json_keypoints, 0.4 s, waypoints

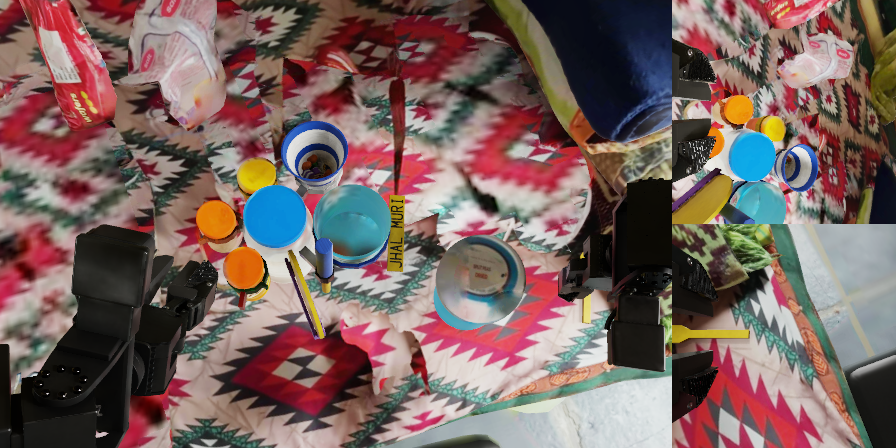R 267 -381 66, -7 -16 -98, 37 91 -18, 31. L 366 124 269, 67 -23 -71, -42 -90 -10, 17. Camera 158 6 865, 34 -8 -94, -23 -97 0
{"right": {"points": [275.8, -361.4, 184.2, 257.7, -404.3, 70.7, 277.0, -357.6, 61.6]}, "left": {"points": [286.3, 151.3, 354.5, 358.5, 107.2, 267.4, 373.8, 140.4, 271.0]}}

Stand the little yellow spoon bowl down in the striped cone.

{"right": {"points": [273.7, -360.2, 183.6, 255.8, -403.3, 70.1, 275.1, -356.3, 61.0]}, "left": {"points": [286.2, 174.1, 341.1, 358.3, 130.1, 253.8, 373.7, 164.1, 257.5]}}
